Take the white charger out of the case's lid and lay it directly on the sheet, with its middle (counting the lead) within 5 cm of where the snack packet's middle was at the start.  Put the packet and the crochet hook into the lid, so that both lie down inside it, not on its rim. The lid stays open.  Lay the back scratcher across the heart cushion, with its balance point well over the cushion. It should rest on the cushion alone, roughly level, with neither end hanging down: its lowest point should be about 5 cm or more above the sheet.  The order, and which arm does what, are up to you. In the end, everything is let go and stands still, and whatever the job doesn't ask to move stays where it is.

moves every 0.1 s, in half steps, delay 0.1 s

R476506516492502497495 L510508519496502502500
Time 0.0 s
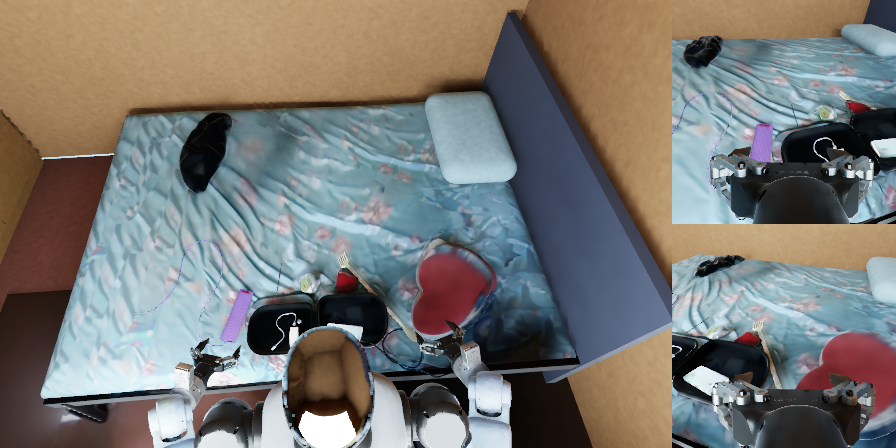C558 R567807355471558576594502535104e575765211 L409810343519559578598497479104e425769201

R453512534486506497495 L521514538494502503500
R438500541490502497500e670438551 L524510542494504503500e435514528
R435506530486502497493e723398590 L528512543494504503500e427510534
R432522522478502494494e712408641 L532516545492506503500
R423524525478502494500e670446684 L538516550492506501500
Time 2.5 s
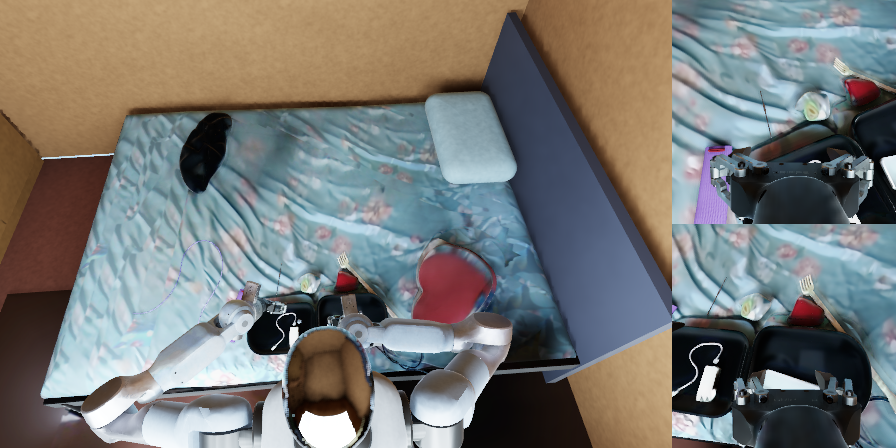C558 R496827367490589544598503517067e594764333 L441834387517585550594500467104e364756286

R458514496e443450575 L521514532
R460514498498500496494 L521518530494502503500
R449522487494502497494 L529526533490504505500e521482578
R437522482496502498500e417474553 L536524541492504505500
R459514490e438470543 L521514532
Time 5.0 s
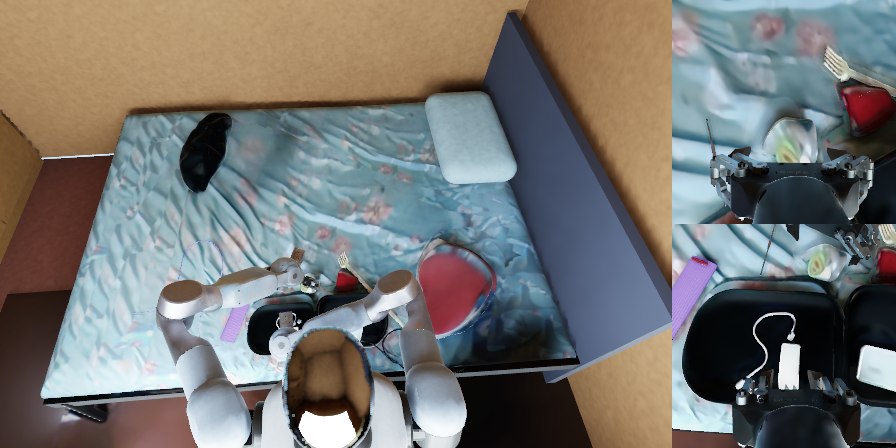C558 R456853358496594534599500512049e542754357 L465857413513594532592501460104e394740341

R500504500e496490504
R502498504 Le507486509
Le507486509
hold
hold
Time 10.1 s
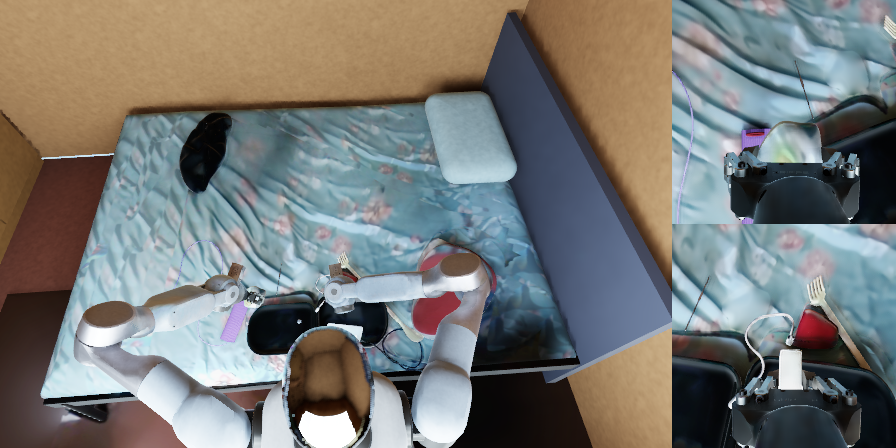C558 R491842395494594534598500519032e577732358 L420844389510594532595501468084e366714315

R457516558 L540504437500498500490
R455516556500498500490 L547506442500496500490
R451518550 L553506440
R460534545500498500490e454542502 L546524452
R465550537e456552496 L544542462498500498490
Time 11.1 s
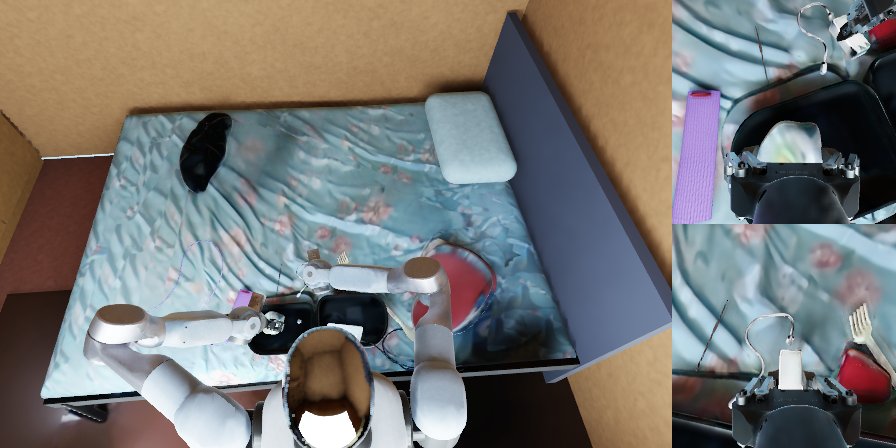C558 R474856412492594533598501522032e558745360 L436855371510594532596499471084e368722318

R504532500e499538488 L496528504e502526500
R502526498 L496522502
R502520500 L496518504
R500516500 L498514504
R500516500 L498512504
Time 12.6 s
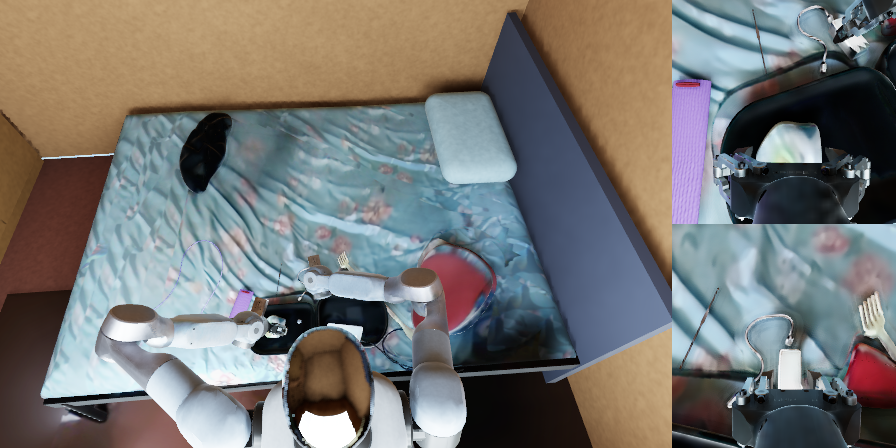C558 R475864412492594533597500522047e557751357 L436863371510594532596500471100e370726320

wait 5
R500464500500498500500 L500468500
R500428500498496500500 L500436500
R504400504492488497500 L506414519496494500484
R514392503486478495500e531440515 L509410533490490501484
R539424508488480495494e541448508 L511438559492490501472e509484515
R558460507490484497494 L512470571494492499480e521500532
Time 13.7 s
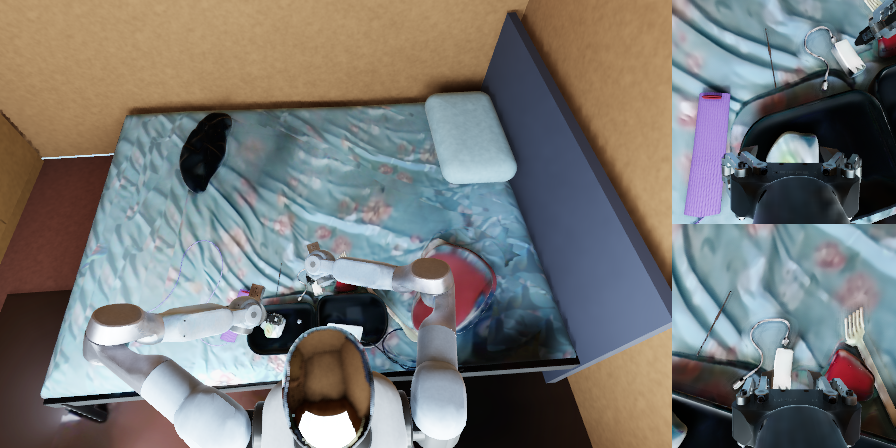C558 R480845413493597525594498534046e563741359 L435846377506596527597500476080e369720319

R566482498488484495495 L506490567492492501488
R568488500490484495495 L502496566492492501481
R568494502490484495500e507390517 L504498573492492501484
R576498503491484491500e482366521 L502500572492492501488
R583494511493484489495 L504500573494492501481
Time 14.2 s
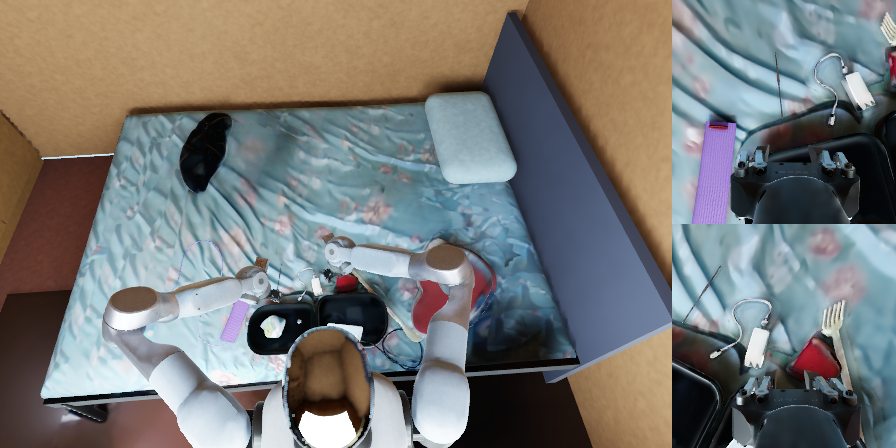C558 R496844410494599512587500548038e568724361 L436845394504598520598500483053e378719330

R583494511493486491500 L502502570492490501483
R583496509491486491500 L502502566492490501489e558490551
R582504509491484491500e448430501 L502508570492492501481e565492554
R581510511493484491500 L498514568492492503483
R574512509493488493500 L497516562494490503488
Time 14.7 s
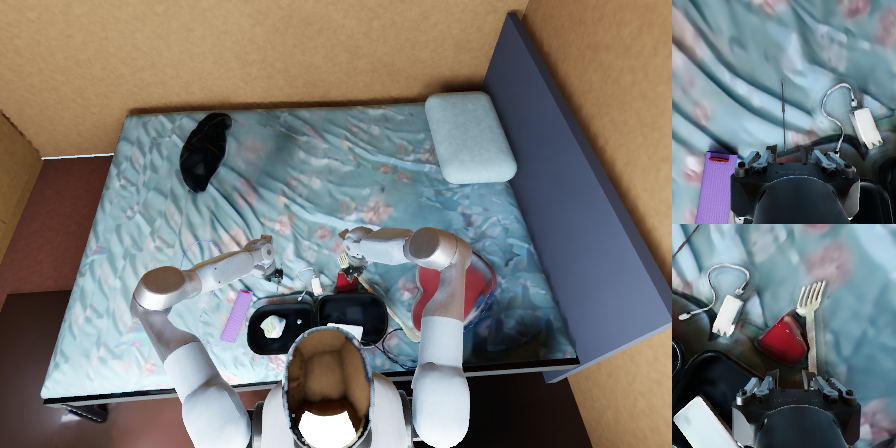C558 R515845411498600503579500561034e559704363 L437846411501599512599500490024e391719341

R544506506494494495500e476486502 L499512538496494502500
R523514508e478500502 L502520522e538496521
R512526505 L505528512e536494521
R512530499 L499528510
R508526497 L499522510
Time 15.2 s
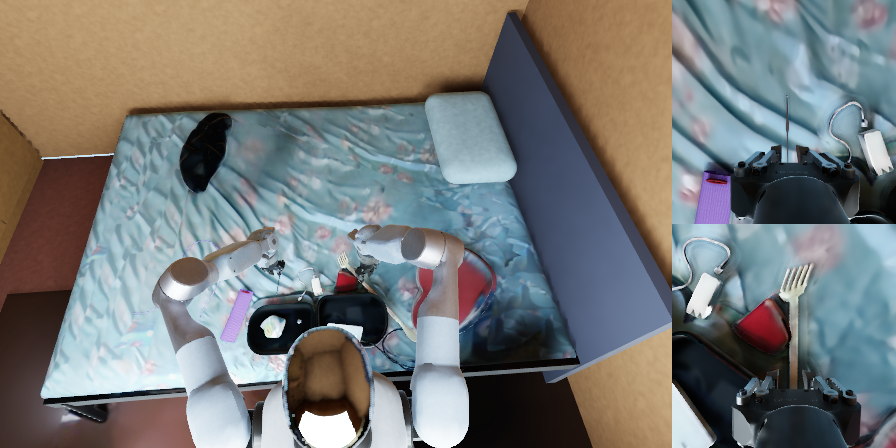C558 R522850411500600500577500563034e554704363 L437851417500599511600501492021e400721347

R506518503 L501520506
R506516501e486506503 L504516504e527492512
R504512500e484502503 L504514504e529488515
R506510501 L499510506
R504510502 L499508506
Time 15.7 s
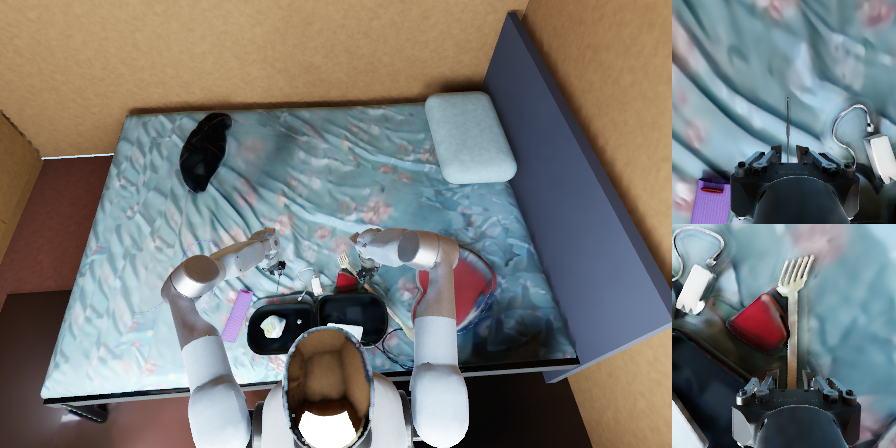C558 R523854412500600500577500563034e553707364 L436855419500599510600501492021e405722349

R504512500 L504510502
R502510498 L506512501
R502506500 L506508501e517494508
L504504500e515490507
hold
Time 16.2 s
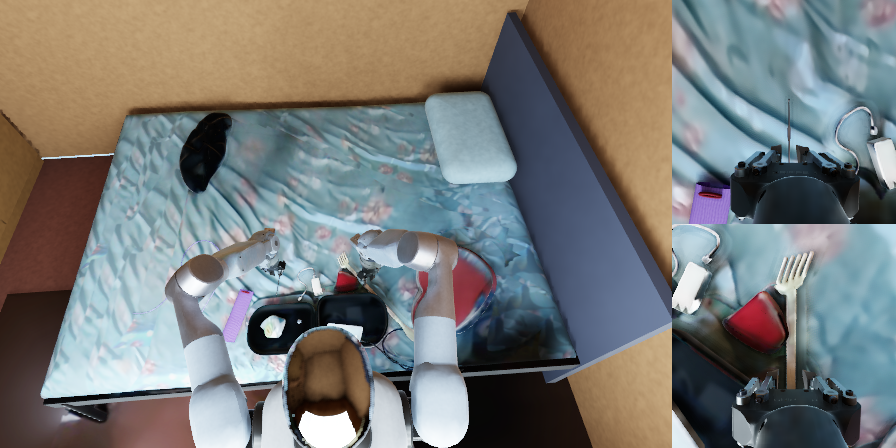C558 R524856412500600500577500563034e553708364 L437857419500599510600501492021e407722350

L504498502
L506498501
L506500501
L504500498
hold
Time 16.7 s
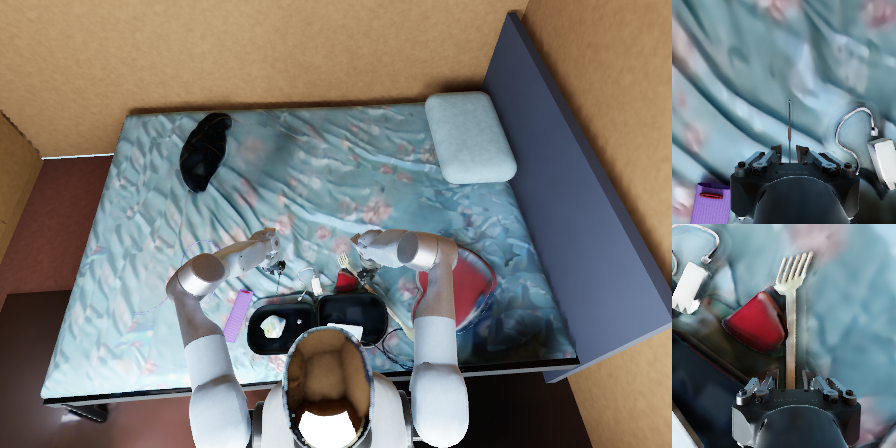C558 R524856412500600500578500563034e552709364 L437857419500599510600501492021e408722350

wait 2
R500520500 L502518500500498500500
R502540500 L502536502500496500500
R502544498 L502540500
R502536500 L498534502
R502524504 L498522504
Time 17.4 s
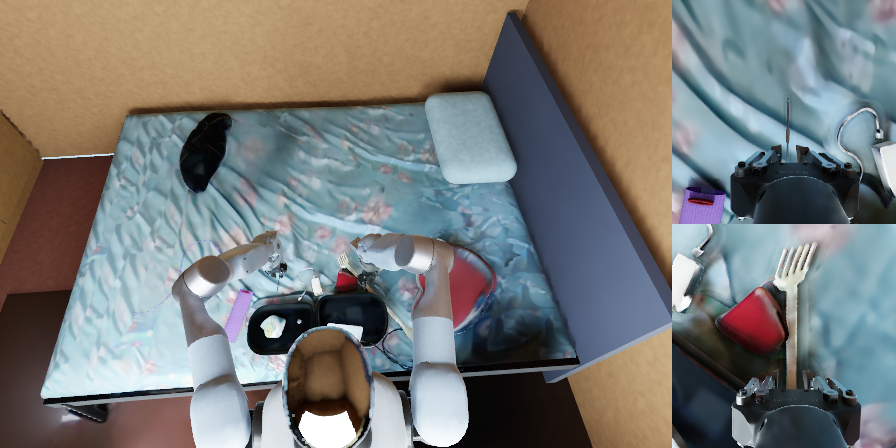C558 R524864412500600500577500563034e551714364 L438863419501599510600500494021e410726351

R502516500 L496516504
R500508502500500500466 L496512504500500500478
R500504502500498500466 L496510502500500500478
R502502500500500500478 L494508499500500502488
R502500498500500500489 L496506500
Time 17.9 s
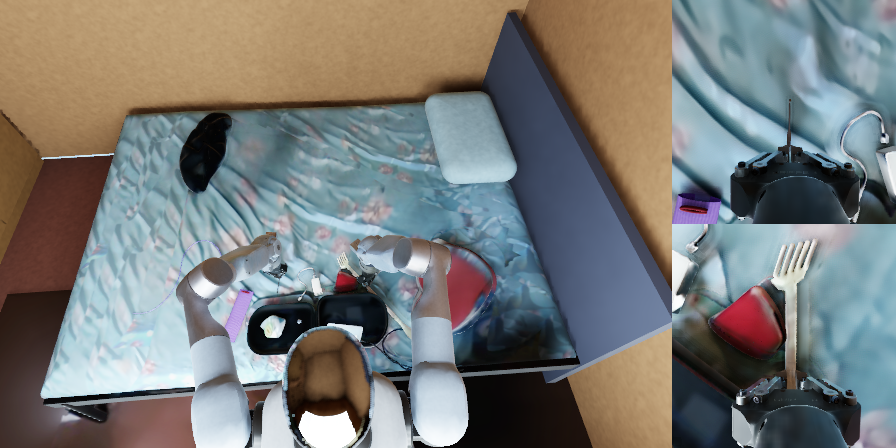C558 R524866412500600500577500564013e551717364 L438865420501599510600500495004e411728351

R504496502500510500488 L496500498
R509492507500518500489 L496496496
R509482507500518500490 L496484496
R505474508500518500490 L496474500
R499450506500510500490 L496458502
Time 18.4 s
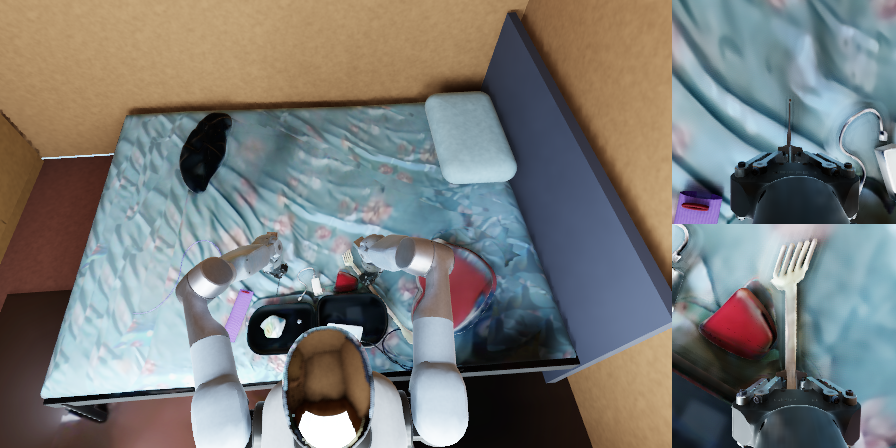C558 R526863413501600500585499553013e553714364 L437863420500599510600501494004e410726351

R498432502 L498448500
R496408502 L500444500
R496396500 L500444500
R506392497 L500444498
R519394494 L500444500
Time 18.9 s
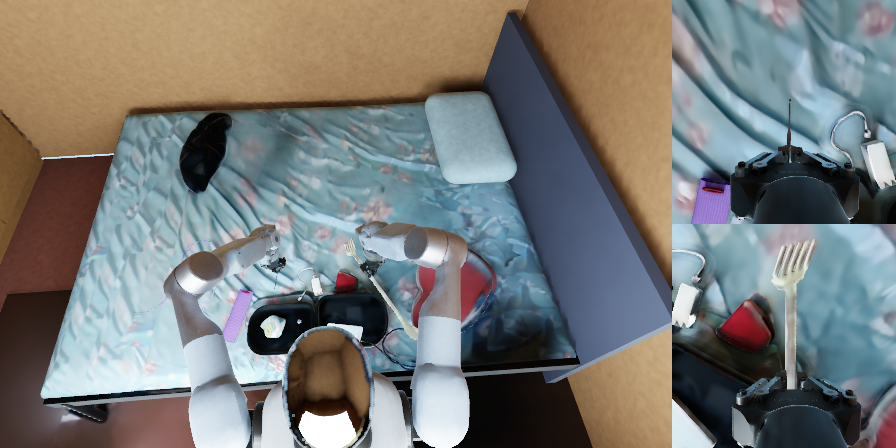C558 R526841414500600500585500552013e556699362 L437850420500599510600501495004e407718350

R521438494 L500466500
R508480497 L500490500
R499502492 L498502496
R498500496 L496502496
L496502496
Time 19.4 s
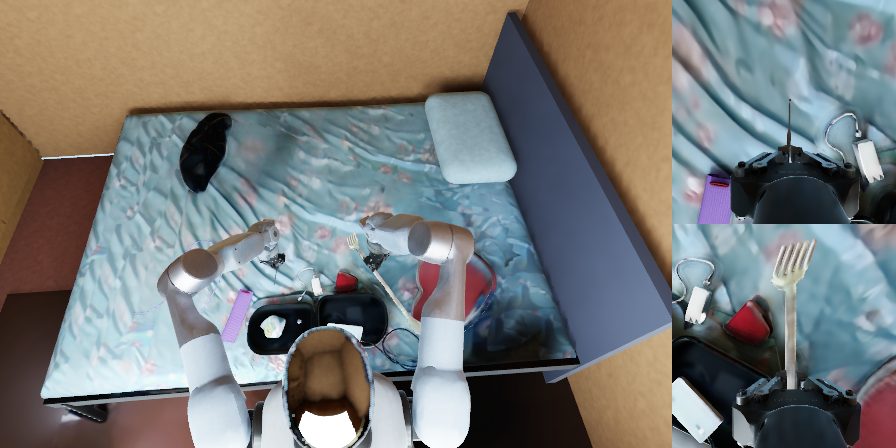C558 R529833413501600500585499552013e556689359 L438845420500599510600501494004e405714349

L496502498
hold
hold
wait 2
R530500505500504500490 L508498477500506500496
R559500509500510500490 L516498453500514500496
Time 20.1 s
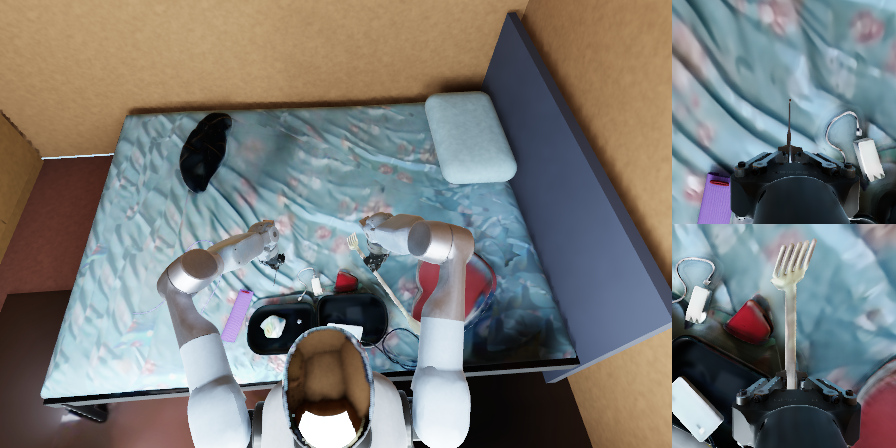C558 R530833413500600500586500552013e558689359 L438845418500600510600500494004e404713349

R565500514500510500490 L521500450500516500496
R561498515502510500490 L523500448500516500496
R567496518502510500490 L523498444500516500496
R577498517502512500490e514496495 L526498436500518500496e495466493
R549498514502508498490e492494499 L518498457500514500496e508468499
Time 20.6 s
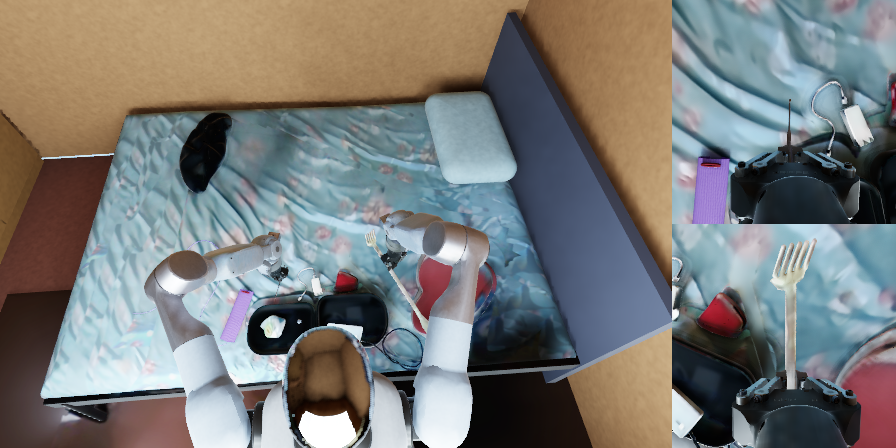C558 R548833415499600499590501543013e565690358 L443845405502599510598500480004e400708346

R551498513500506498490 L516498457500514500496
R559496515500508500490 L520498452502516500496
R583498519502512498490 L526500436500518500496
R549502512502508498490e494502501 L516500455500512500496e510476501
R549502510500508500490e488502505 L516498457500514500496e514472501
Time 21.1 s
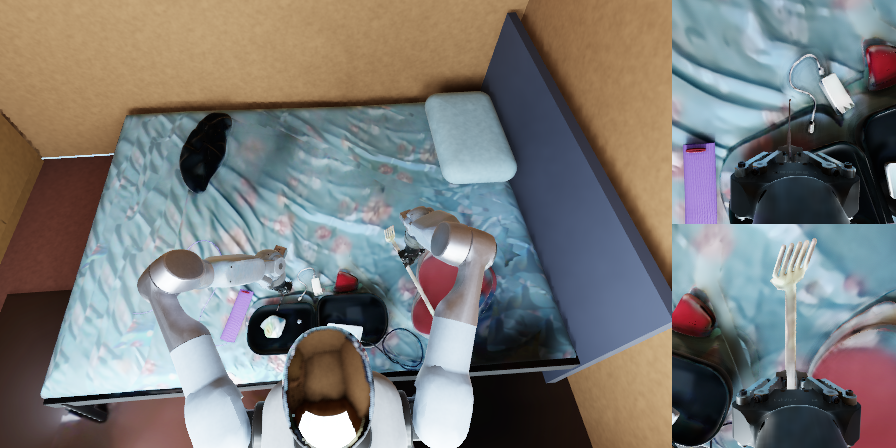C558 R562833418500600500594500535013e568690357 L447846393503599510595500469004e400703345

R561498513500508500490 L519496449500518502496
R583498519502512496490 L528498436498520500496
R551500511500508498490 L520498456500512500496
R549502510500508500490 L518498457500512500496
R563502514500510500490 L519498449500516500496e510484501
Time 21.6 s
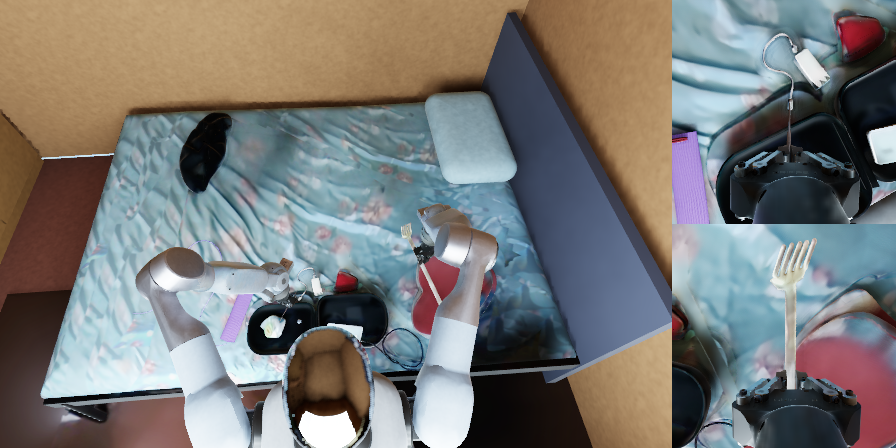C558 R574833420499600500596501528013e570692357 L451845381504599509590500457004e401699345

R581500515500512498490e516520501 L524500438500518500496e510484501
R553500513502506498490 L516500457500514500496
R553502513502506498490 L513518467500510500496
R561506513500510500490 L513534471502508500496
R575506513500510498490 L516542459498508502496
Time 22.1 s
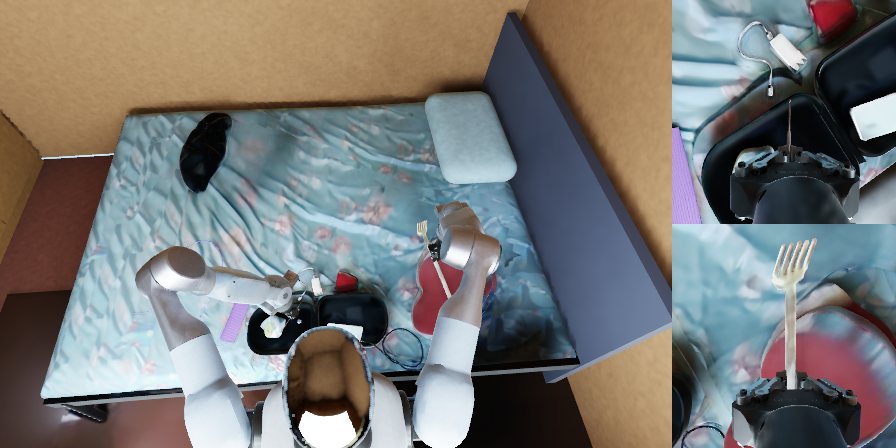C558 R590833423499600499598502520013e572697358 L455848372505599510586501449004e402699345

R555502511500506496490 L511532469498506500496
R531516511 L507530489
R521528508 L502532496
R518530504 L500532500
R516524503502502500490 L502524502
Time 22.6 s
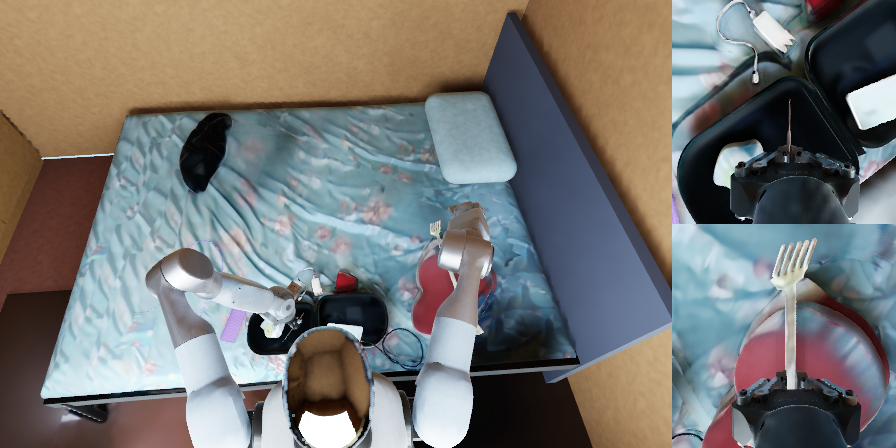C558 R599838424500600499599500517013e572704359 L456856367505599509585500447004e404705348

R512518505 L502520502
R508516505 L504516502
R505512507 L502514502
R506512505 L502512502
R506510503 L502512502
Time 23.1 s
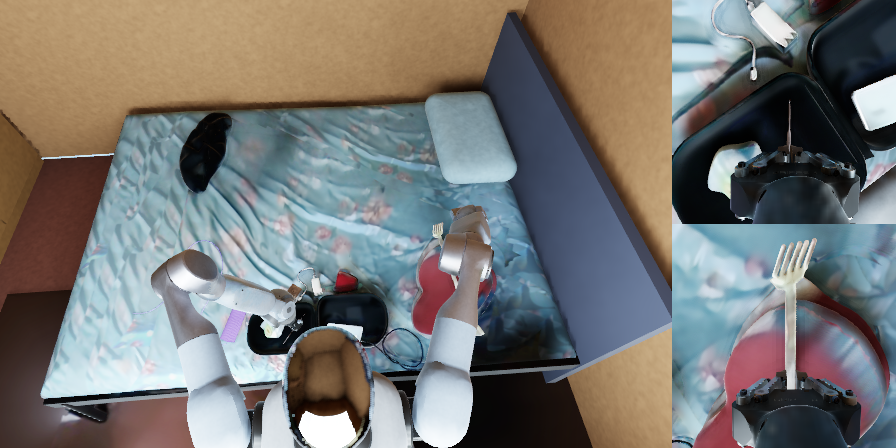C558 R601841425500600500599500516013e573708360 L456860367505599509585500447004e405709349

R506512503 L504512502e496516500
R504510504 L504510502e494516499
R504506502500500498524 L504504502500502500518
R502502502500500500524 L500500504502502500518
R500500502500500500520 L502500504502502500514
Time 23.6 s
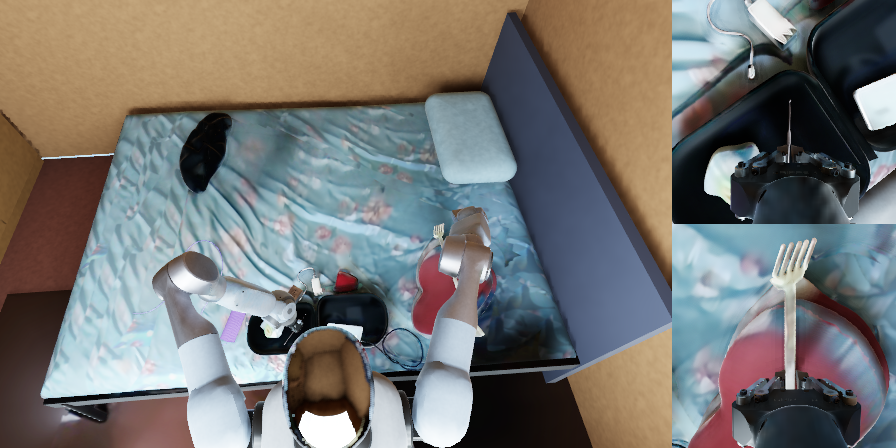C558 R602843425500600500599500516031e574710360 L456862367505599509584500446017e404711349

R500502502500500500506
hold
hold
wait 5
R500472498 L500470500
R498446498 L500440500
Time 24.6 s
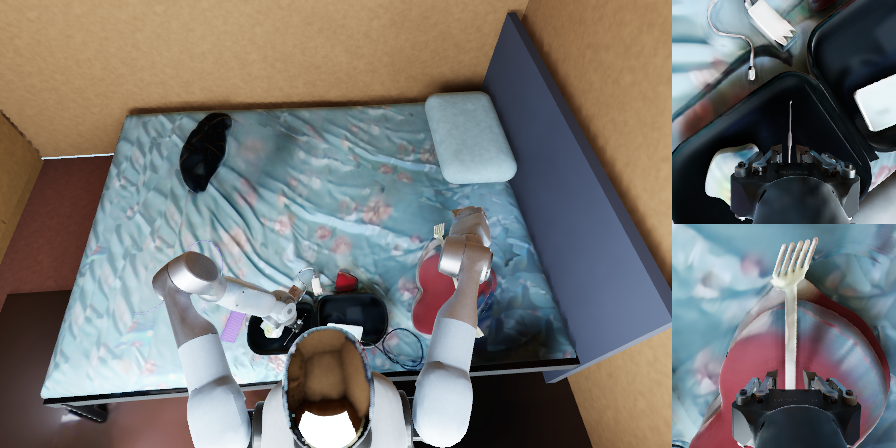C558 R602842424500600499599500516035e573707359 L456861367505599509584501445021e403708347

R497422492502500500516 L492414499500498500513
R494418479500500500516 L486406495500498500513
R491418469498500500525 L479406492500498500532e452434454
R489420465500500500518 L473408490500498498526e450434447
R487422463500500500525e503412464 L473410490500498498539
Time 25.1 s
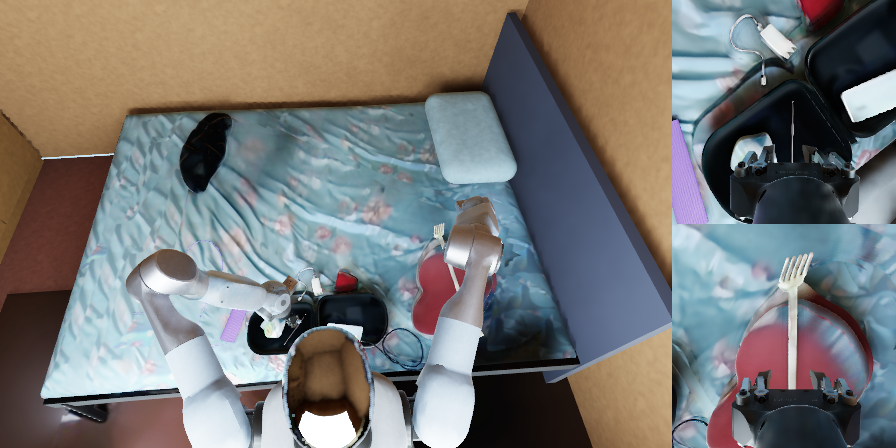C558 R600821420500600500599500516063e573690355 L452838367505599510584501446052e396694340

R489422461498500500517 L471410489498500500527
R492456477500500500510 L483446492498500500517
R499486492 L494482499500498498505
R499502492 L501500494
L500500496
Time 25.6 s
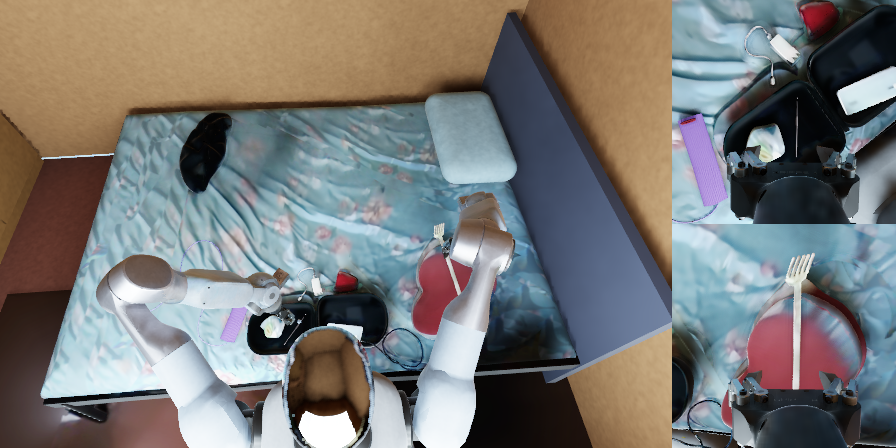C558 R599812415500600500599500516080e572678350 L448827366505599509584501445079e391684332

hold
hold
hold
hold
hold
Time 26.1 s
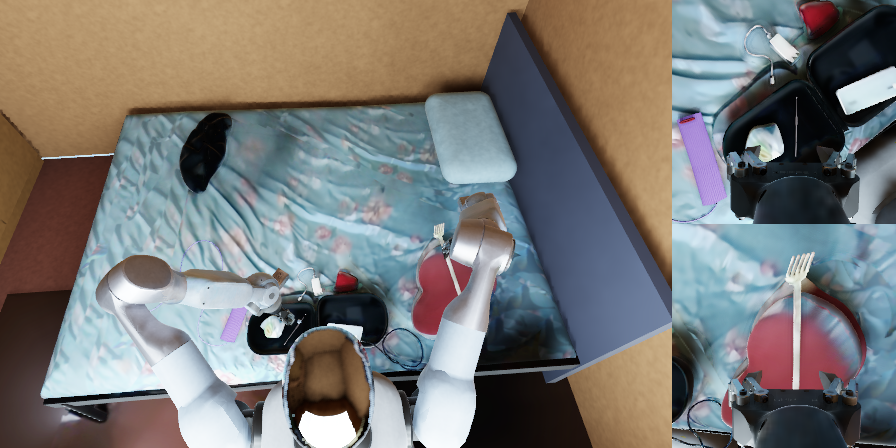C558 R599812415500600500599500516080e572678350 L448827365505599509584501445079e390684332

hold
hold
hold
hold
hold
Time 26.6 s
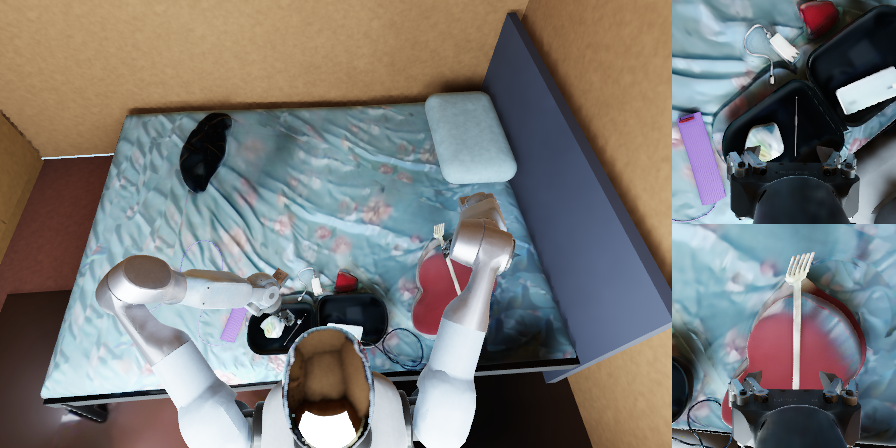C558 R599812415500600500599500516080e572678350 L448827365505599509584500446079e390684332

hold
hold
hold
hold
hold
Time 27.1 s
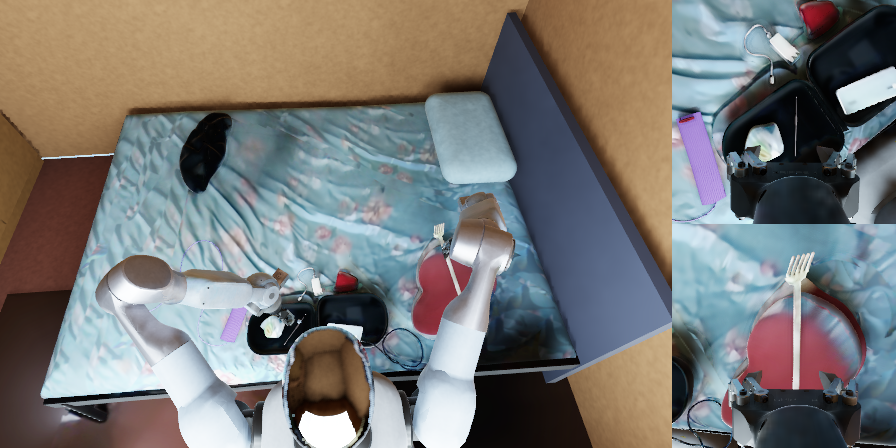C558 R599812415500600500599500516080e572678350 L448827365505599509584500446079e390684332

done
